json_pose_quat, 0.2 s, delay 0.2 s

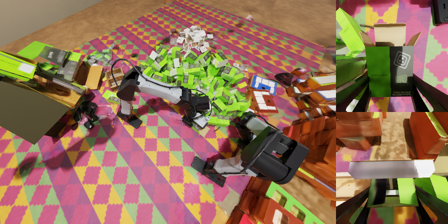R 247 -461 69, -12 -75 -66, -99 16 0, 72. L 193 -100 104, 5 -39 -92, -98 16 -12, 68. Camera -87 -83 711, 37 24 -90, 54 -84 0
{"right": {"position": [0.247, -0.461, 0.069], "rotation": [0.315, 0.590, -0.693, 0.270], "gripper": 0.072}, "left": {"position": [0.193, -0.100, 0.104], "rotation": [0.107, 0.627, -0.752, 0.169], "gripper": 0.068}}

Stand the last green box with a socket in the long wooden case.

{"right": {"position": [0.246, -0.444, 0.105], "rotation": [0.317, 0.586, -0.695, 0.268], "gripper": 0.080}, "left": {"position": [0.241, -0.065, 0.166], "rotation": [0.101, 0.664, -0.626, 0.397], "gripper": 0.066}}
